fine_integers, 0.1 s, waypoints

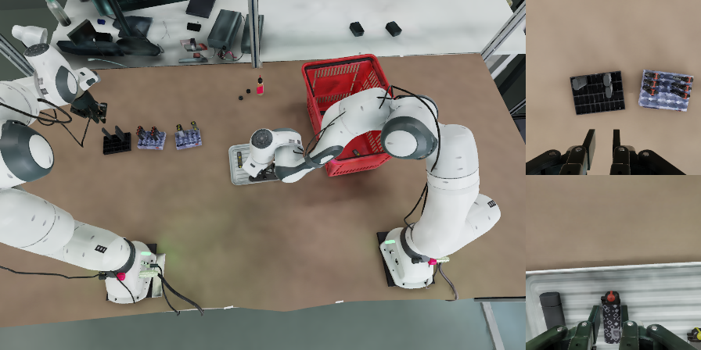R 359 2 21, 14 0 -99, -6 100 0, 27. L 522 644 213, 0 0 -100, 2 -100 0, 22. Camera -175 15 1166, 41 -1 -91, -5 -100 -1
35869,154,2106,-834,29972,-4,2650,52209,64384,21299,31409,384,-25,2194

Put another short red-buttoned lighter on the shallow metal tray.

35874,-199,4019,-835,29952,-13,2837,52302,64460,21259,31437,412,-39,2165
